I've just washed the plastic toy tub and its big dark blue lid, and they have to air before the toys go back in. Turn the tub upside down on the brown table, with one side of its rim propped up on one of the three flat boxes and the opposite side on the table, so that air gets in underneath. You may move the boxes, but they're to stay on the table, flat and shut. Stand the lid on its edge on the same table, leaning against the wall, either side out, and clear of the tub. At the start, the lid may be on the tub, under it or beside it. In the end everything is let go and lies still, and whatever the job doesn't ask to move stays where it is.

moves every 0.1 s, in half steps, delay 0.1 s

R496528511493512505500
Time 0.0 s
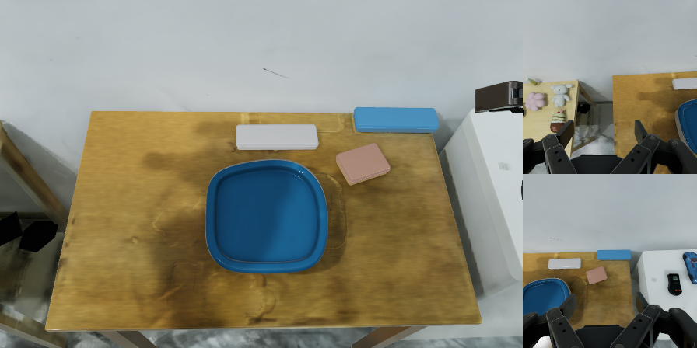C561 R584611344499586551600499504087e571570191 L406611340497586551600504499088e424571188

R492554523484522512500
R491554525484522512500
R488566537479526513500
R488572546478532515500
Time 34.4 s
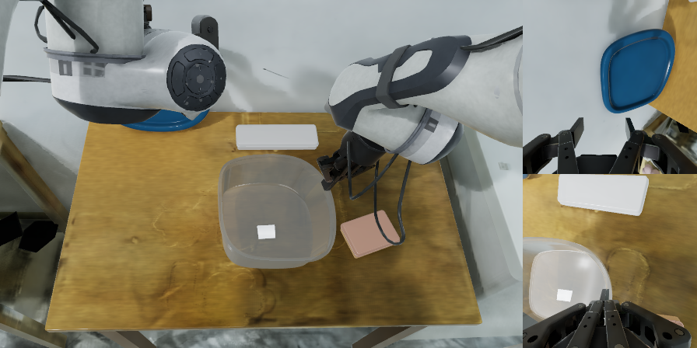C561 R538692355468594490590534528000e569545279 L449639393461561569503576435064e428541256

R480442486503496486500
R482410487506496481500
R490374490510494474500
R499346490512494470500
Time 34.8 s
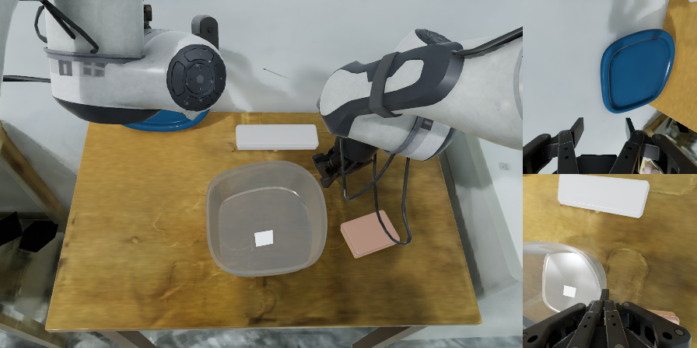C561 R537688355476597491592526530000e569544275 L449639393461561569503576435064e428541256

R517340491515492465500
R530348496517492462500
R546368501518492457500
R557388505517492454500
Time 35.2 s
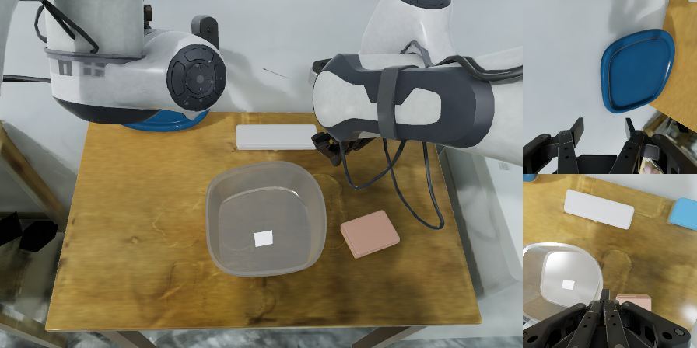C561 R539668357496600499593505535000e569541259 L449639393461561569503576435064e428541256

R570402510517494454500
R579410515517494454500
R584416518517496454500
R587418517518496453500
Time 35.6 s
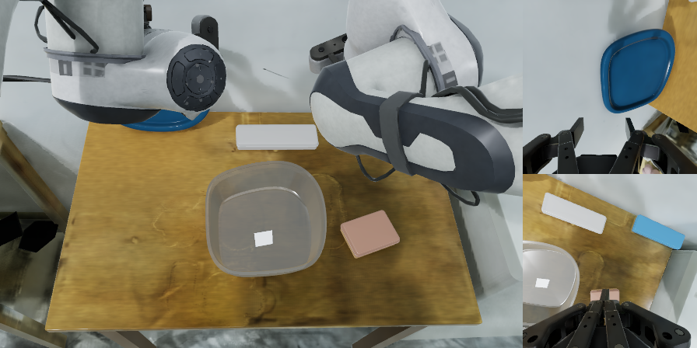C561 R549656361519598509590479539000e568541249 L449639393461561569503576435064e428541256

R587422517520496454500
R583428515519496455500
R563442506514498467500
R559450501513498468500
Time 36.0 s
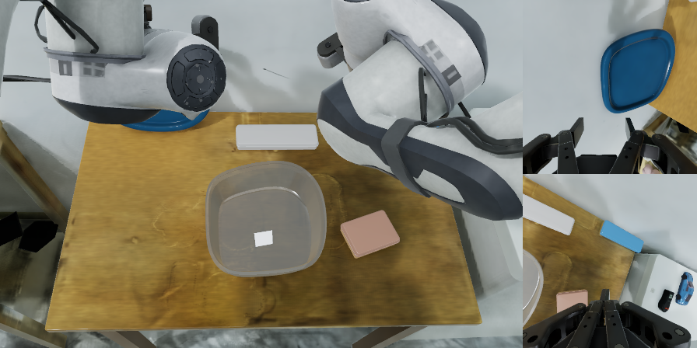C561 R560648366540589520581455538000e566541246 L449639393461561569503576435064e428541256

R558456499512500470500
R558458496512500470500
R549464491509500475500
R545468486510500478500
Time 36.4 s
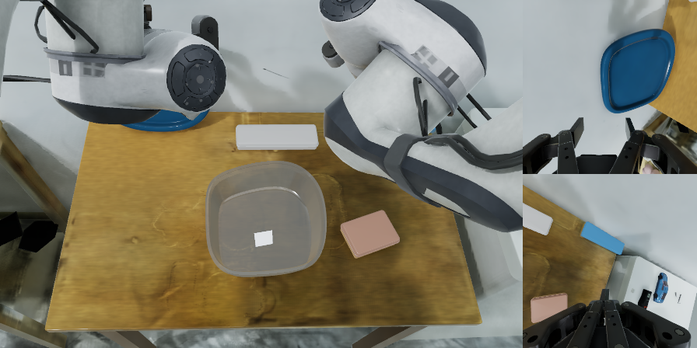C561 R566645369551582526573443537000e564542245 L449640393461561569503576435064e428541256

R543470485509502480500
R540470486509502480500
R538472485508502482500
R536472486508502482500
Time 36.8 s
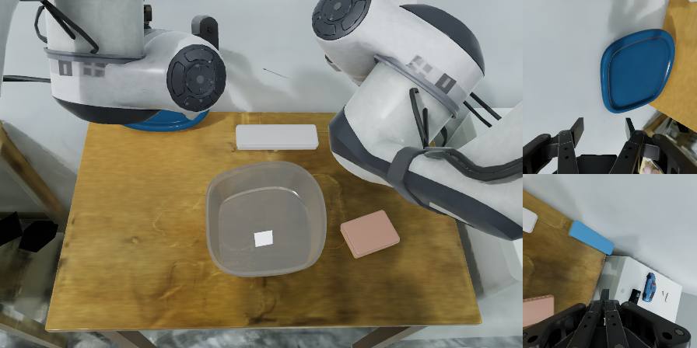C561 R570644370557576530568435535000e563542245 L449640393461561569503576435064e428541256

R536472486509502484500
R536472486509502484500
R530472485507502488500
R523474483505502491500
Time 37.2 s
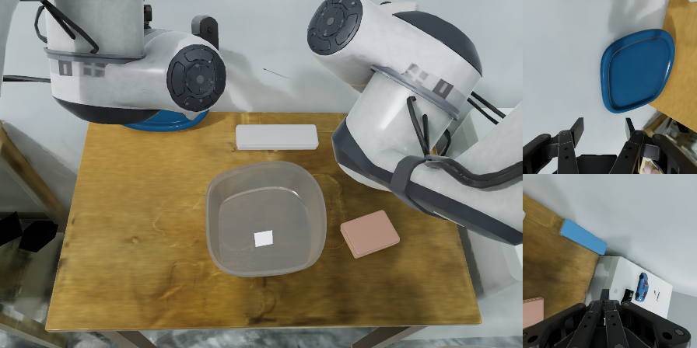C561 R573643371561572532564431534000e562542245 L449640393461561569503576435064e428541256

R519474483504502493500
R517474482504502493500
R517476482504502493500
R517476482504502493500
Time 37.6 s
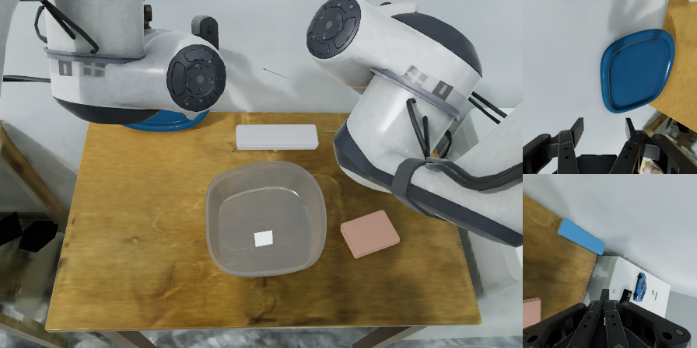C561 R573643371562571533563430533000e562542244 L449640393461561569503576435064e428541256

R517478482503502495500
R512482486
R508490491
R502496497
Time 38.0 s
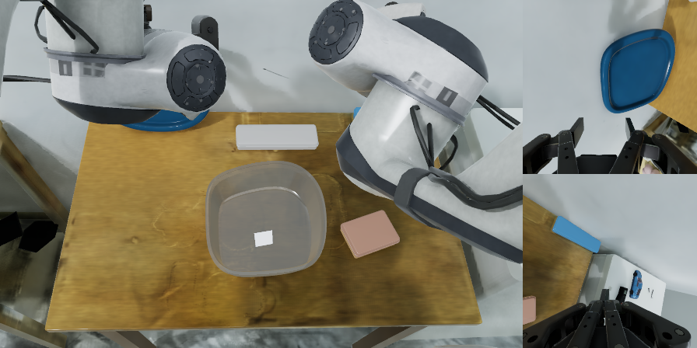C561 R576640369564569534561428531000e561543241 L449640393461561569503576435064e428541256

hold
R496506502
R496506502
R496506502
R496506502
R496506502
R496506502
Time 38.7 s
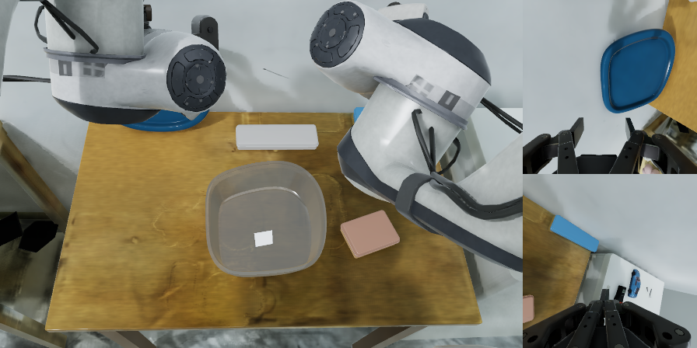C561 R576639368565568534561427531000e561543239 L449639393461561569503576435064e428541256

R496506502
R496506502
R479524497493502517500
R462542490487504532500
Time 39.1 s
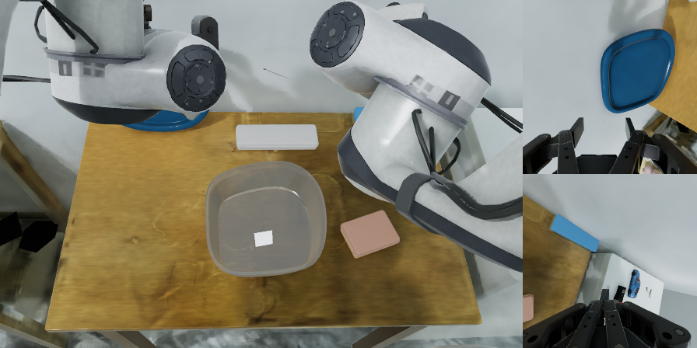C561 R576639368564569534561427532000e561543240 L449639393461561569503576435064e428541256

R447556488481504542514
R437558489481504549506
R432560491480504551513
R428558493479504553500
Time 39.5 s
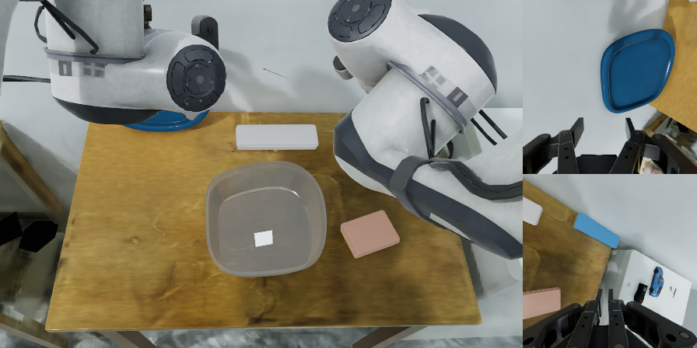C561 R570647364551582524574443536009e563542241 L449639393461561569503576435064e428541256

R428558493480504551512
R427556495482504552507
R429558496482504552513
R429558496482504552507
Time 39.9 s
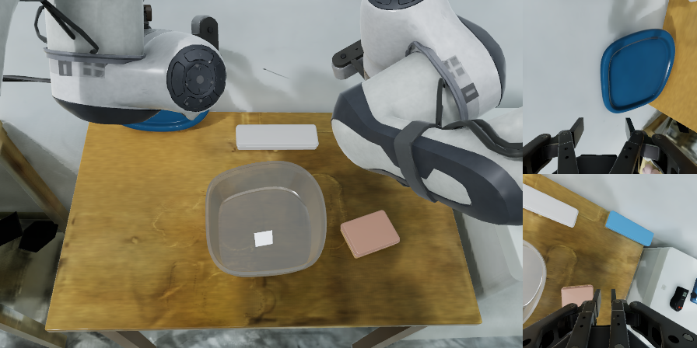C561 R561655360528595513587469539019e566541245 L449639393461561569503576435064e428541256

R431560495480506551513
R432560494481506549507
R434562495481506549513
R435562497481506549507
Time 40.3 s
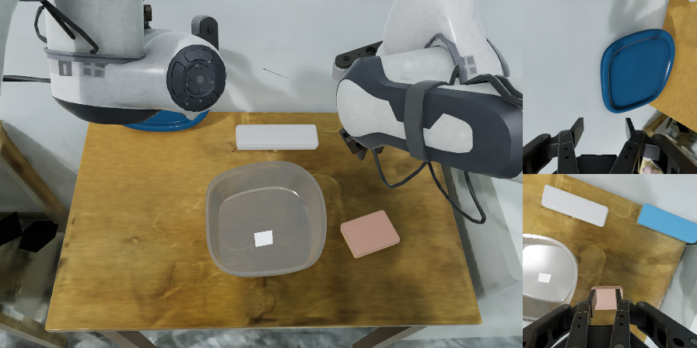C561 R551664357503600502592497538032e569541252 L449639393461561569503576435064e428541256

R441564499482506547509
R449560501482506543500
R461548508487506532500
R470544513492504523500
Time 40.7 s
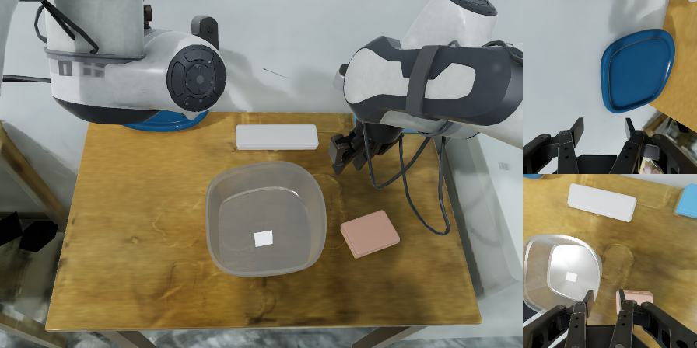C561 R544673354479597492591523535041e571541260 L449639393461561569503576435064e428541256

R474536513495504518500
R475532511497502514500
R480528511497502510500
R483526513498504508500
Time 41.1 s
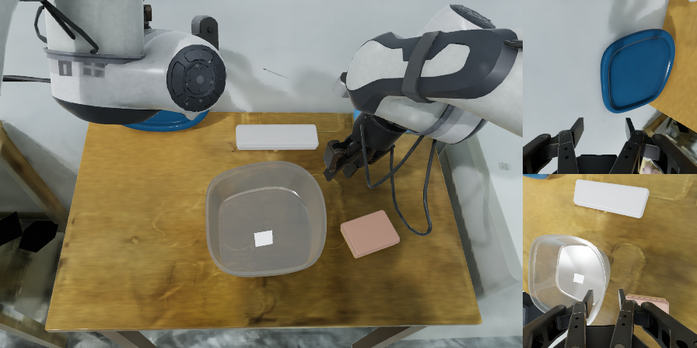C561 R540678353470594488589533533041e571542267 L449639393461561569503576435064e428541256

R485524514499504506500
R487524515501504507500
R488524514501502507500
R490520513499502506500
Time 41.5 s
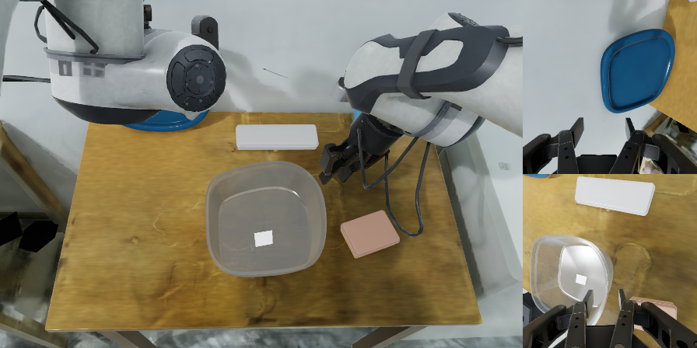C561 R539681353466593486588536532041e570542270 L449639393461561569503576435064e428541256

R492516514
R494510515
R496508516
R494506515
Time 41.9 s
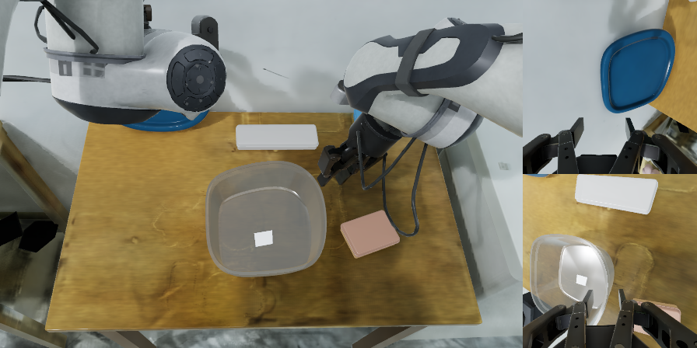C561 R538682353465592485587538531041e570543272 L449639393461561569503576435064e428541256

R495504513
R496504511
R498504508
R499504506
